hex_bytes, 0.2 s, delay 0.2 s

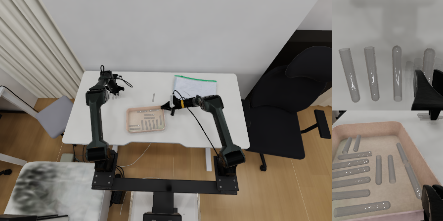R -35 1052 580, -94 35 2, 3 1 100, 4. L -375 1077 711, 2 100 4, 99 -2 -10, 12. Camera 1106, -1 88 47, 100 1 0

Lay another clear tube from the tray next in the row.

800800800800800800F778027FA84B800800800FFF
